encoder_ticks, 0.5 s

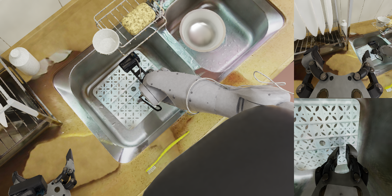R joints -51 -79 32 -47 -49 29 41, 458 -152 18, 36 -10 -93, 12 -98 15, 19. L joints 127 -66 -89 -136 73 6 -13, 354 230 381, 95 -18 -27, -19 -98 -1, 121. Camera 198 35 1175, 17 -12 -98, -57 -83 0
1467,1145,2407,1517,1487,2381,2519,19,3491,1301,1033,499,2881,2120,1906,121

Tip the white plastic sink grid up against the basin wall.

1460,1122,2410,1560,1491,2372,2487,18,3491,1301,1033,499,2881,2120,1906,121
